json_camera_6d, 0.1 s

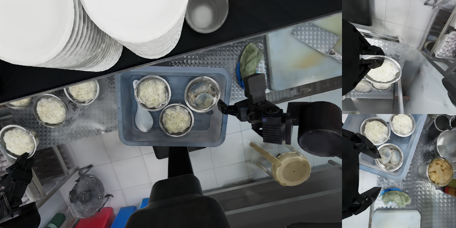R 250 -72 617, -7 -40 91, 94 -32 -7, 99. L -694 199 724, -35 -56 75, -36 -66 -66, 11. Camera 805, 0 23 -97
{"right": {"position": [0.250, -0.072, 0.617], "rotation": [-0.322, -0.857, -0.403, 0.944, -0.321, -0.071], "gripper": 0.099}, "left": {"position": [-0.694, 0.199, 0.724], "rotation": [-0.864, 0.501, -0.035, -0.358, -0.663, -0.658], "gripper": 0.011}}

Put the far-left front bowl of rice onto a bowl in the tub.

{"right": {"position": [0.250, -0.072, 0.617], "rotation": [-0.322, -0.857, -0.403, 0.944, -0.321, -0.071], "gripper": 0.098}, "left": {"position": [-0.698, 0.197, 0.717], "rotation": [-0.861, 0.508, -0.037, -0.354, -0.650, -0.673], "gripper": 0.000}}
